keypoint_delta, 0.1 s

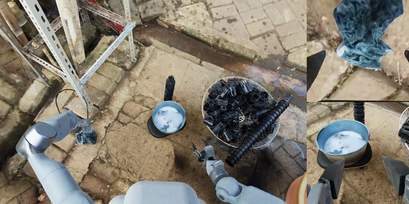R 238 1220 297, -28 51 81, 95 0 33, 54. L -415 1446 390, 2 100 0, 11 -1 -99, 100. Camera 1519, 1 92 39, 100 -1 0

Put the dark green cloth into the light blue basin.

R500500500496500498504500501 L500518500495499495493500504
